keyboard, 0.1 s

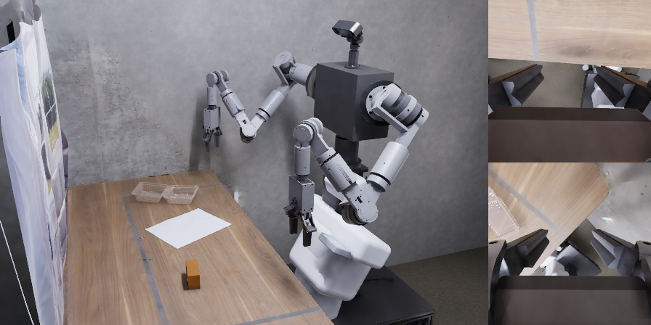R -156 746 2248, -1 100 2, 47 -1 88, 65. L 177 748 1340, 1 100 -3, -36 3 93, 74. Camera 923, 0 34 94, 100 0 0

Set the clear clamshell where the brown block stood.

R> a4 f6 s15 e5 j2 x30 L> a22 f4 w4 q4 j1
